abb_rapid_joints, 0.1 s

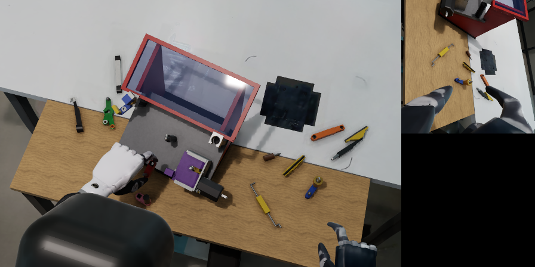R joints -19 -93 66 -49 11 25 -62, 322 -296 219, 63 49 -60, 71 -5 70, 42, tips 1 85 169, 1 145 182, -12 97 120, -32 101 120, -51 103 119. L joints -9 8 -8 -45 74 5 -52, 375 103 125, 39 -34 -85, 85 -20 48, 41, tips -14 104 157, -14 166 162, 5 116 106, 20 117 104, 41 119 105. Camera -16 -147 1315, 39 13 -91, 31 -95 0
T_ROB_R: MoveAbsJ [-19.4,-93.3,65.9,-48.8,10.5,25.2,-61.6], vmax, fine, tool0;
T_ROB_R: g_MoveTo 41.7;
T_ROB_R: Set_thumb [1.4,84.8,169.4];
T_ROB_R: Set_index [1.1,144.5,182.4];
T_ROB_R: Set_middle [-12.0,96.7,120.1];
T_ROB_R: Set_ring [-32.1,100.7,119.6];
T_ROB_R: Set_little [-50.7,103.5,118.7];
T_ROB_L: MoveAbsJ [-8.8,8.2,-7.7,-45.0,74.3,4.7,-52.4], vmax, fine, tool0;
T_ROB_L: g_MoveTo 41.4;
T_ROB_L: Set_thumb [-13.6,103.6,157.4];
T_ROB_L: Set_index [-14.2,165.7,161.6];
T_ROB_L: Set_middle [4.7,115.9,106.3];
T_ROB_L: Set_ring [20.1,116.5,103.6];
T_ROB_L: Set_little [41.1,119.4,104.5];

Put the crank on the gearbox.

T_ROB_R: g_MoveTo 39.9;
T_ROB_R: Set_thumb [1.0,84.1,169.6];
T_ROB_L: MoveAbsJ [-12.9,4.1,-13.3,-45.8,81.2,3.4,-58.3], vmax, fine, tool0;
T_ROB_L: g_MoveTo 0.0;
T_ROB_L: Set_thumb [-13.6,103.4,157.4];
